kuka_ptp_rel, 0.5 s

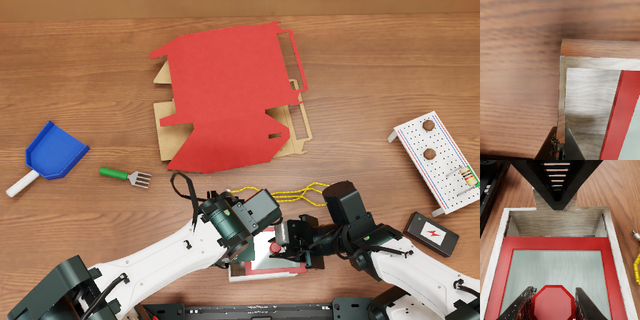R joints 26 72 15 -1 -51 -51, 135 -38 65, -5 84 -54, 100 4 -2, 22. L joints -55 87 49 -53 1 -58, 132 58 66, -2 0 -100, 6 -100 0, 4. Camera 29 36 910, 33 -1 -94, -3 -100 0

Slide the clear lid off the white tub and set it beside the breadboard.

R: PTP_REL {A1 -14.19, A2 2.33, A3 4.69, A4 -22.09, A5 -3.84, A6 -23.28}
R: GRIP(10.8)
L: PTP_REL {A1 -0.20, A2 0.40, A3 0.21, A4 0.24, A5 0.04, A6 -0.22}
L: GRIP(0.0)
